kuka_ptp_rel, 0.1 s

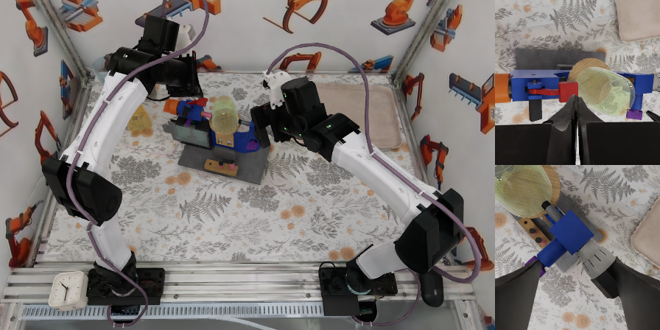R joints 35 84 75 -29 2 2, 343 -71 243, 67 43 -60, 53 -85 -1, 81. L joints -21 104 115 -58 8 -18, 414 111 292, 57 -39 -72, -21 -92 34, 0. Camera -172 7 954, 49 -2 -87, -1 -100 2

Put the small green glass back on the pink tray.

R: PTP_REL {A1 0.64, A2 1.83, A3 1.66, A4 0.48, A5 -0.35, A6 -0.50}
R: GRIP(79.9)
